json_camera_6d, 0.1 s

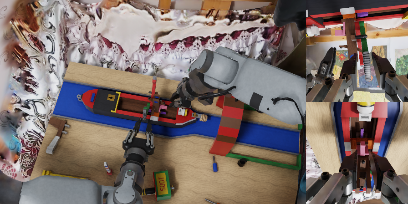R 57 4 1136, -41 30 86, -18 90 -40, 20. L -25 56 1098, 16 -71 69, -98 -18 5, 21. Camera 1290, 0 -40 -92
{"right": {"position": [0.057, 0.004, 1.136], "rotation": [0.895, 0.320, 0.310, -0.182, 0.898, -0.401], "gripper": 0.020}, "left": {"position": [-0.025, 0.056, 1.098], "rotation": [-0.087, 0.685, 0.724, -0.983, -0.179, 0.051], "gripper": 0.021}}

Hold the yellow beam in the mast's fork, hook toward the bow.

{"right": {"position": [0.057, 0.001, 1.130], "rotation": [0.890, 0.330, 0.315, -0.189, 0.895, -0.403], "gripper": 0.021}, "left": {"position": [-0.028, 0.059, 1.098], "rotation": [-0.064, 0.705, 0.706, -0.987, -0.149, 0.058], "gripper": 0.022}}
